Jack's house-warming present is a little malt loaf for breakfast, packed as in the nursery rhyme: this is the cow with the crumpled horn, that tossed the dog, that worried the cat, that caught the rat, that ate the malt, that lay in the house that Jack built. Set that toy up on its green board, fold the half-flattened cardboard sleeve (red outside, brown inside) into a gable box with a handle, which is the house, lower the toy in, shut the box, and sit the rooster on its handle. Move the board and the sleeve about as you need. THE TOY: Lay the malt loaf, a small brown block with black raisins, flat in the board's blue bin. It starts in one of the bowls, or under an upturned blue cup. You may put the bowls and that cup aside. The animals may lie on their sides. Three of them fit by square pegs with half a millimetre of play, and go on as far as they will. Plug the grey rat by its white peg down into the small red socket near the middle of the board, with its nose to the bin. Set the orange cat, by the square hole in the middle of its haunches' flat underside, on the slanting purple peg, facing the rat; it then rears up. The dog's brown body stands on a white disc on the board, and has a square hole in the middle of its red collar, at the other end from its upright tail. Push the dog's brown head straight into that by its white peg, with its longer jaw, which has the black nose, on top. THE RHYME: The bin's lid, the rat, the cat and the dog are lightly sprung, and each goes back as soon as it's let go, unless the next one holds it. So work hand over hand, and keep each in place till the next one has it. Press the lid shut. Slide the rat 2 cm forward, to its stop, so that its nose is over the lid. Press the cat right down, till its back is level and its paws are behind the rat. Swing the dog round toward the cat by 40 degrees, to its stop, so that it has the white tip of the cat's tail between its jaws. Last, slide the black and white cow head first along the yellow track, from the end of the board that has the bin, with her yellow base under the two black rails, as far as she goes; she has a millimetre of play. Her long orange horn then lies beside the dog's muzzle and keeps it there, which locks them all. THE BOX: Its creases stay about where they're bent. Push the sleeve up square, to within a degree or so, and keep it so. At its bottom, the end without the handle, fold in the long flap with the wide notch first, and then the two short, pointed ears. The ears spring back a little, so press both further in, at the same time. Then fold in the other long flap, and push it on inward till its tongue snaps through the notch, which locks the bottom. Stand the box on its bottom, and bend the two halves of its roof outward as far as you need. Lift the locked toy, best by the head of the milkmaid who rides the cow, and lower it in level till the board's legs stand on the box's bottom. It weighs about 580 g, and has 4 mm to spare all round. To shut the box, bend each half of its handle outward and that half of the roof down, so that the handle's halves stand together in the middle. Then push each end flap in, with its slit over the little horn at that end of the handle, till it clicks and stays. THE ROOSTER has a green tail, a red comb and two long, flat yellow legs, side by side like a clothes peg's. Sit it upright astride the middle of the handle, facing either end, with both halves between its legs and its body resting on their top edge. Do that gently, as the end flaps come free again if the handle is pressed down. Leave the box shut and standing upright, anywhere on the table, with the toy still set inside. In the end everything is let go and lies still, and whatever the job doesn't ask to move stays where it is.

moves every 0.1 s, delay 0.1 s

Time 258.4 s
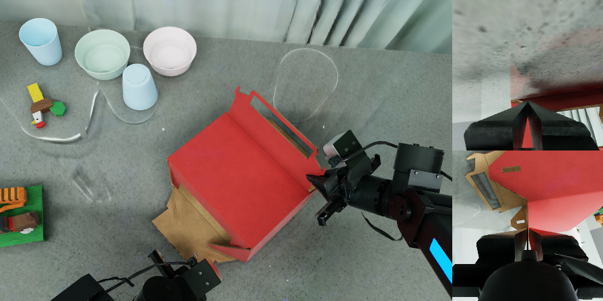C566 R551677314439565545429481432003 L508707280560562550444489582000

L495500506
L495501505500497501500
L495501505500497501500
L495500505500497501500
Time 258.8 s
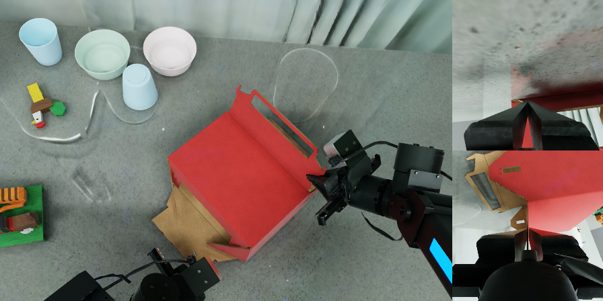C566 R551677314439565546429481432003 L508707280561562549445489583000

L495500505500497501500
L495500504501497502500
L495500504501497501500
L496500504501497501500
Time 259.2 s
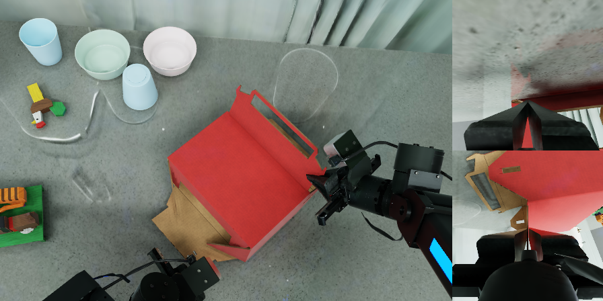C566 R551677314439565546429481432003 L508707281561562549445489583000

L497500504
L497500503
L498500501
hold
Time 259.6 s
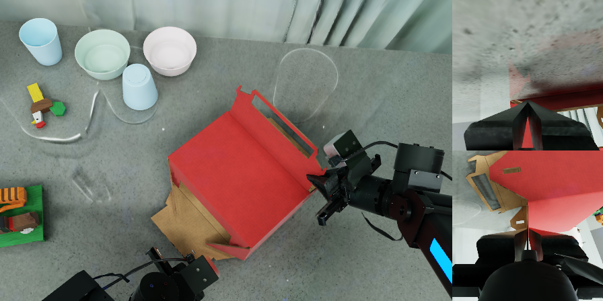C566 R551677314439565546429482432003 L507707281560563550443488582000

hold
hold
hold
L499500502
L498500503
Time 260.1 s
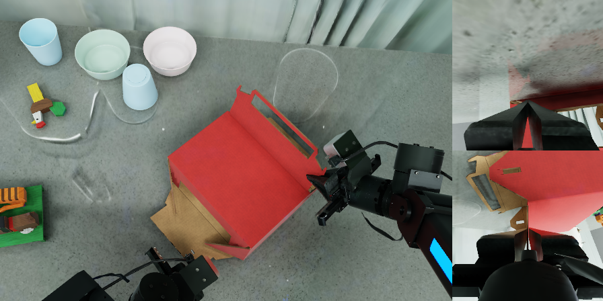C566 R551677314439565546429482432003 L507707281559563551443488581000

L496500505
L497500504
hold
L502500498
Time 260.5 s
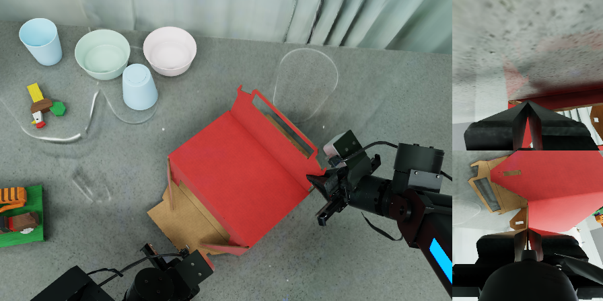C566 R551677314439565545429482432003 L505707284558562553441488580000

L503501497
L503500497
L503500497
L503501497
L503501497
L503500497
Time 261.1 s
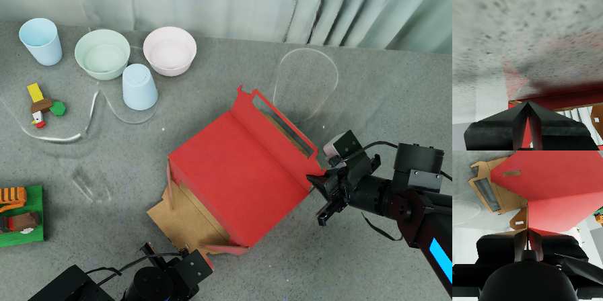C566 R551677314439565545429482432003 L505707284558563552442488580000

L503500497
L503500498
L502500498
L502500498
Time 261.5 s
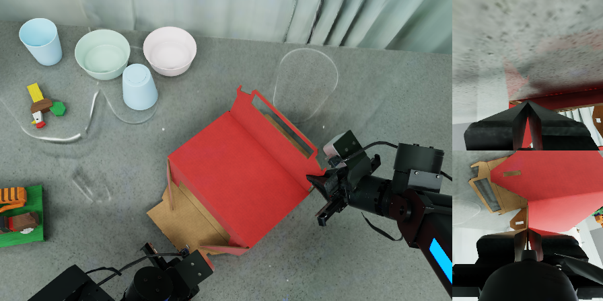C566 R551677314439565545430482432003 L505708284559563551442488581000

hold
hold
hold
hold
L503496496
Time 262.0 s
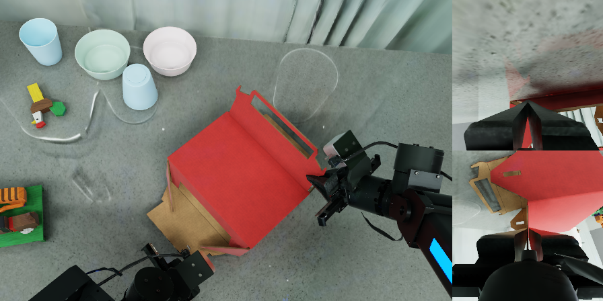C566 R551677314439565545429482432003 L505708283559563551443488581000

R500500499 L505492492501500501500
L503479493
L500470496
R499500500 L496480501499499499514
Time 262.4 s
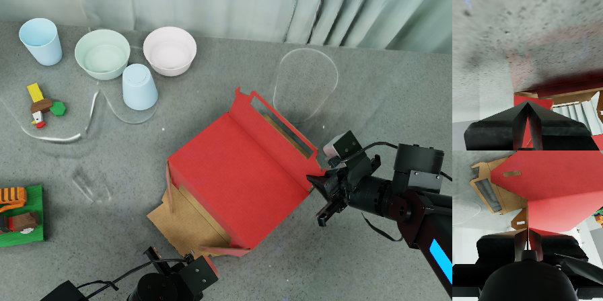C566 R551677313439565545429482432003 L507700282559561552443486581000

R499500501 L494496502498499498510
R498500502 L491505505497498495525
R497500503 L492502508499497491518
R497500503 L492500511500497489530
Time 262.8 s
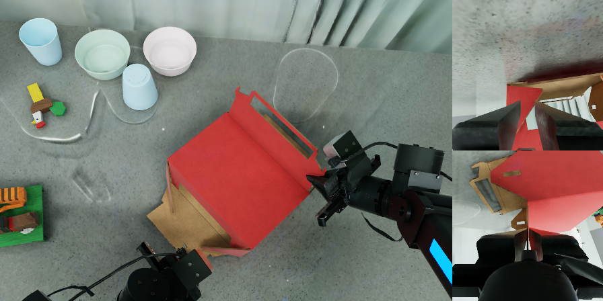C566 R551677314439565545429482432003 L503700284560559554440489579026

R498500502 L492498512500497488521
R498500501 L491499514500497488524
R498500501 L490499515500497488514
L490501516500499492525
